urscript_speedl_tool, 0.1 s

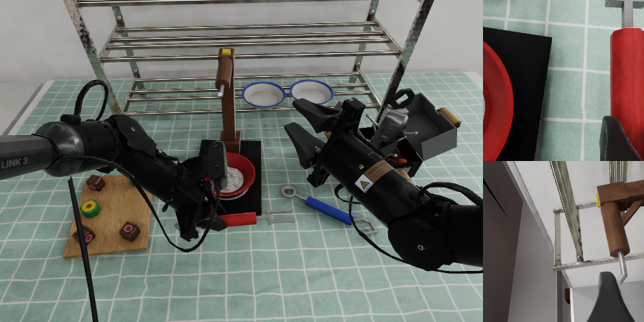R 82 278 352, -56 -6 82, -18 98 -5, 36. L -43 454 294, 55 83 1, 6 -3 -100, 19. Camera 528, 0 72 69, 100 1 0

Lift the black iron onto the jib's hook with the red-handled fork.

speedl(in_tool([-0.034, 0.015, 0.012, 0.14, -0.11, 0.31]), a=5) # right
rq_move(161) # right
speedl(in_tool([0.051, 0.014, -0.052, 0.14, 0.34, -0.58]), a=5) # left
rq_move(255) # left
